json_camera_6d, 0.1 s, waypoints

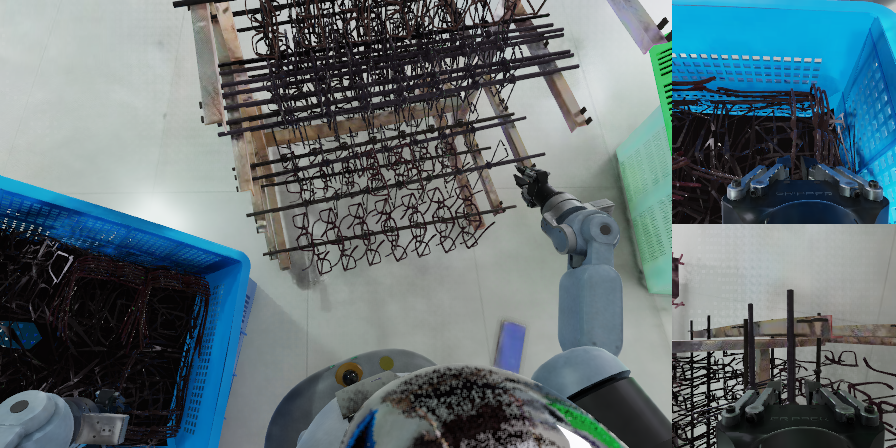R 459 -133 1021, -10 -52 85, 13 84 53, 25. L -411 373 792, -6 35 93, -7 93 -36, 13. Camera 1389, 0 -38 -93
{"right": {"position": [0.459, -0.133, 1.021], "rotation": [0.987, -0.158, 0.013, 0.126, 0.837, 0.533], "gripper": 0.025}, "left": {"position": [-0.411, 0.373, 0.792], "rotation": [0.996, 0.088, 0.030, -0.071, 0.931, -0.357], "gripper": 0.013}}

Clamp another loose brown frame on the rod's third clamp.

{"right": {"position": [0.459, -0.134, 1.021], "rotation": [0.988, -0.154, 0.011, 0.125, 0.838, 0.531], "gripper": 0.026}, "left": {"position": [-0.411, 0.372, 0.792], "rotation": [0.996, 0.089, 0.030, -0.072, 0.932, -0.355], "gripper": 0.000}}
